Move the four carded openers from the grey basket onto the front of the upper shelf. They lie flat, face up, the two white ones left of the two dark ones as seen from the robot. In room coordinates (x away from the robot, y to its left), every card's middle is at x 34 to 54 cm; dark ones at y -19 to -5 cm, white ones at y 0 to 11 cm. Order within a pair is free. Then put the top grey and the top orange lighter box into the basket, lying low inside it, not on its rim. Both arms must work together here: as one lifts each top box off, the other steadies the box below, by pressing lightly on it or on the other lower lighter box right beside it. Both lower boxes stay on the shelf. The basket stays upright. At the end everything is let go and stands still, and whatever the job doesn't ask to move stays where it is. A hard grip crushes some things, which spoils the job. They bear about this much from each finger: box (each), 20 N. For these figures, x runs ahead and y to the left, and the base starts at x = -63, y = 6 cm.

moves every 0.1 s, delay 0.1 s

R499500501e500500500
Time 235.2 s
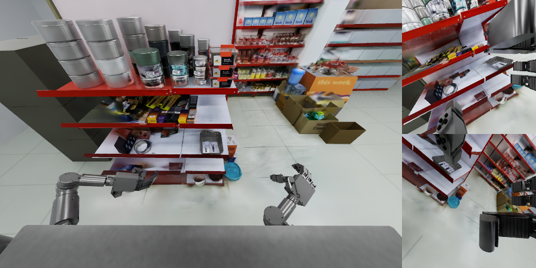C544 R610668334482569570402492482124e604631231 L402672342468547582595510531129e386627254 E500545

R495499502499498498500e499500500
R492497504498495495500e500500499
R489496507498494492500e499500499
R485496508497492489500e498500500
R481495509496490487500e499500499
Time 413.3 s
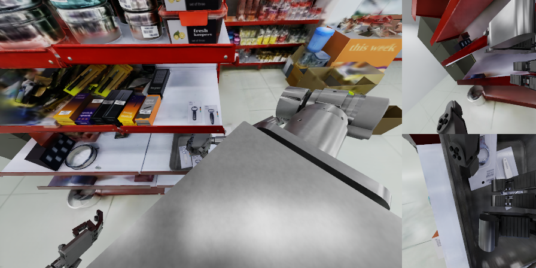C554 R491687346508598484570483431038e599609344 L334707243408528528534522592129e379610180 E455555

R501492489501504505500
R501492488501504505500
R501493488501503505500
R500493490501503505500
R500492490501504506500
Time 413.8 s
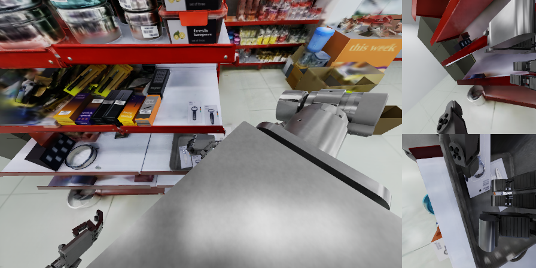C554 R491683340498599487567492426038e603612337 L334707243408528528534522592129e379610180 E455555

R501492489502504506500
R501492488502504505500
R500493489501504505500
R500495489502504504500
R501495488504504502500
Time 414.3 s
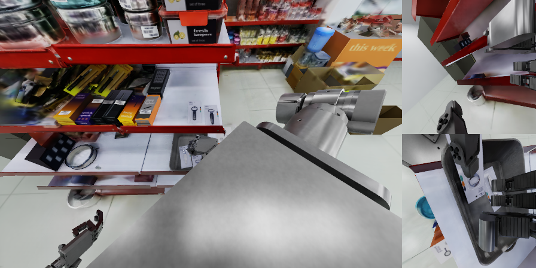C554 R491678335486599492561502421038e605614328 L334707243408528528534522592129e379610180 E455555

R501496486503504502500
R501496486503504503500
R501496487504504502500
R501496487504504502500
R501496488503504503500
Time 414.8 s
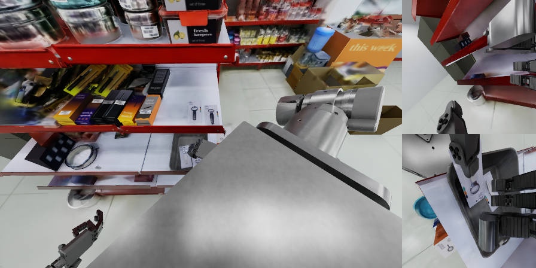C554 R492676328482598500555510417038e606618317 L334707243408528528534522592129e379610181 E455555

R501496489503504502500
R501497490503503501500
R500497490502503502500
R500497492502503502500
R500498494
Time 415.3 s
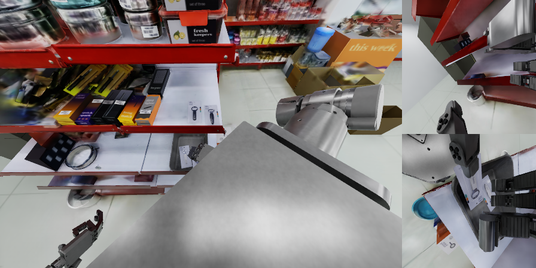C554 R493674322479598507549517414038e605620309 L334707243408528528534522592129e379610181 E455555

R501499494502501501500
R501499494503502501500
R500498494
R500498495501502501500
R501499495
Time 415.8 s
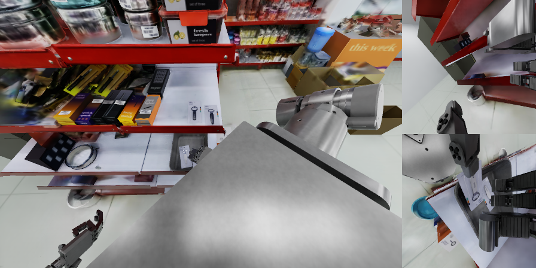C554 R493673319478597511546520414038e604621304 L334707243408528528534522592129e379610181 E455555

R500499495501501501500
R500499497502501501500
R500499497
R500500497501501500500
R500500497
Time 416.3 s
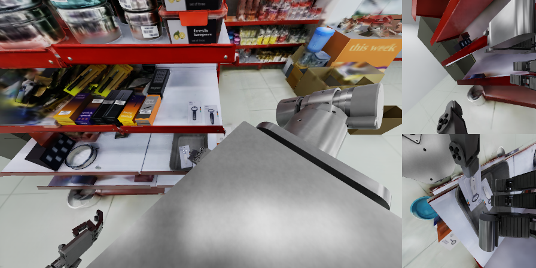C554 R493672317477596514544523413038e603621301 L334707243408528528534522592129e379610181 E455555

R500499497500501501500
R501499498
R500500498501501500500
R500500498
R500500497501501501500
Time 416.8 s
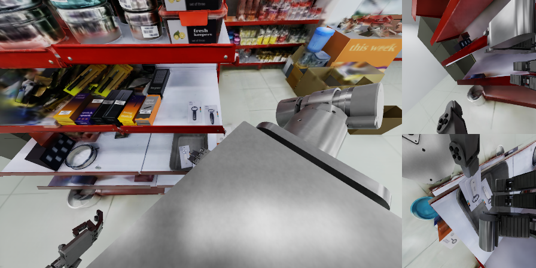C554 R493671316476596515542524413038e603621299 L334707243408528528534522592129e379610181 E455555

R500500498
R500499498
R501499498
R501500498501501500500
R500500498
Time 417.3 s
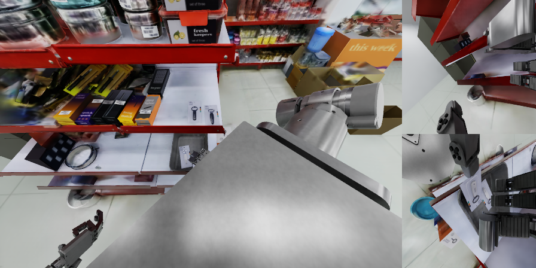C554 R493671315476596517541526413038e602622298 L334707243408528528534522592129e379610181 E455555

R500500498
hold
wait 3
R501503498504504503500
R503506496508508506500
R503507495509509507500
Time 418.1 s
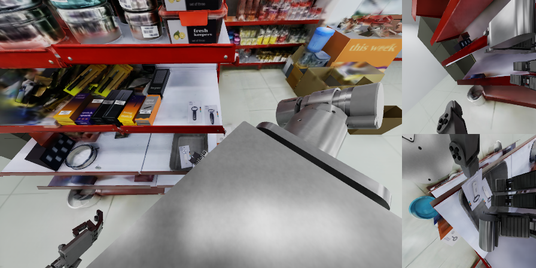C554 R494672313474594522536531412038e599623295 L334707243408528528534522592129e379610181 E455555

R503507496509509507500e466512492
R501508496505505503500e474510504
R499509498
R500510498
R500509497
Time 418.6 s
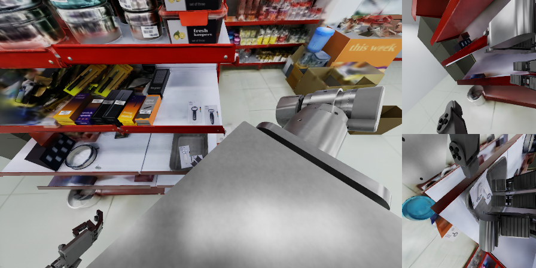C554 R495677311470589534526542413038e587627291 L334707243408528528534521592129e379610181 E455555

R499508498
R499505499e493503507
R500503502e495503510
R499502504
R499503506
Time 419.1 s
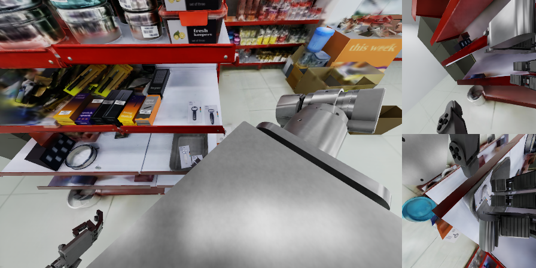C554 R495679310470589534526542413038e583628293 L334707243408528528534521592129e379610181 E455555

R499503505
R499503504
R500502504
R500502504
R500502502
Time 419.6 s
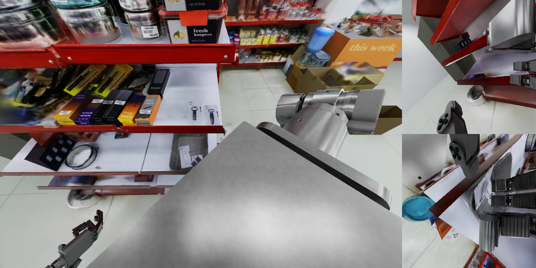C554 R494680313470589534525542413038e582628294 L334707243408528528534521592129e379610181 E455555

R499502502
R499502503
R500501503
R500501502
R500501502
